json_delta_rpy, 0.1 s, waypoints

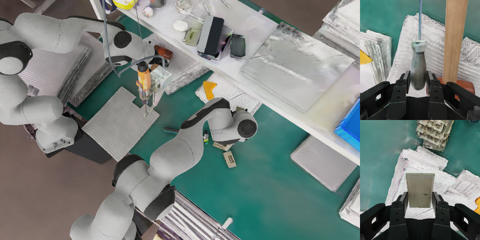R 774 -171 176, 36 29 -89, -63 78 0, 39. L 606 242 227, 45 -8 -89, -34 91 -25, 26. Camera 325 -323 1369, 16 23 -96, 83 -56 0

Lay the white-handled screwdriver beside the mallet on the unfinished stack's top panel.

{"right": {"position": {"x": 12.4, "y": 7.1, "z": -19.1}, "rotation": {"roll": 0.2, "pitch": -0.3, "yaw": 0.2}, "grip": 0.00}, "left": {"position": {"x": 1.2, "y": -0.6, "z": -10.4}, "rotation": {"roll": 0.1, "pitch": -0.1, "yaw": 0.2}, "grip": 0.00}}
